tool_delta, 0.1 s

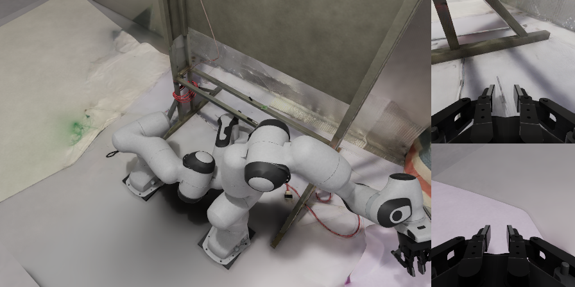R 647 1048 247, 27 73 -63, -96 18 -20, 24. L 44 1346 1129, -41 46 79, 89 0 46, 27. Camera 1383, 0 82 58, 100 0 0

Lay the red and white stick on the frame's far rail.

R500500500 L497501502500500500499
